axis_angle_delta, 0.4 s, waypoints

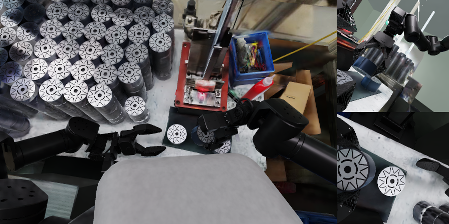R 291 -77 66, -19 40 -90, 91 41 -1, 73. L 247 47 113, 25 -96 12, -48 -23 -84, 92. Camera 147 20 849, 26 5 -96, 18 -98 0

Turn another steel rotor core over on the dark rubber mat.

right position: 0.3 0.5 0.3; rotation: -0.77 -0.57 0.29 6.4; gripper: 5.7
left position: 0.2 0.4 0.1; rotation: -0.98 -0.18 0.10 0.3
